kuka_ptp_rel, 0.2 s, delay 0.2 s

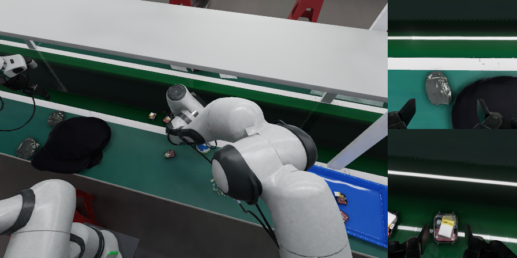R joints 35 52 4 -84 -29 150 54, 631 167 21, 35 3 -93, 11 -99 1, 55. L joints -69 -52 105 -106 48 127 21, 473 787 192, 29 0 -96, 0 -100 0, 89. Camera 13 -42 869, 56 15 -81, 26 -97 0

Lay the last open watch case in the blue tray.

R: PTP_REL {A1 0.50, A2 -1.74, A3 -0.26, A4 -2.47, A5 -0.37, A6 0.63, A7 0.97}
R: GRIP(55.5)
L: GRIP(89.6)
